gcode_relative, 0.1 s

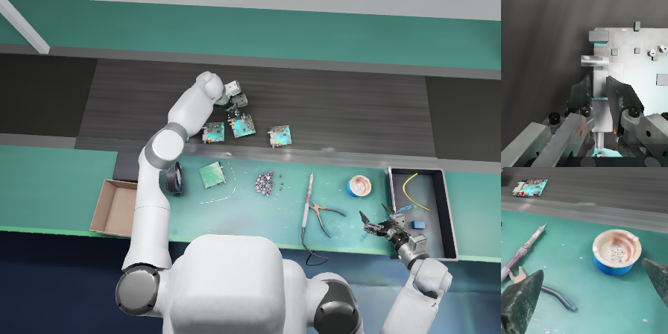R 302 -452 160, 76 32 -57, 37 -93 -2, 88. L 699 59 47, 12 -34 -93, -94 -33 0, 15. Camera 62 -25 1263, 32 2 -95, 6 -100 0

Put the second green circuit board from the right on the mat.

T2 G91 G1 X-10.9 Y-0.9 Z3.1 A0.0 B0.0 C2.0 S0.0
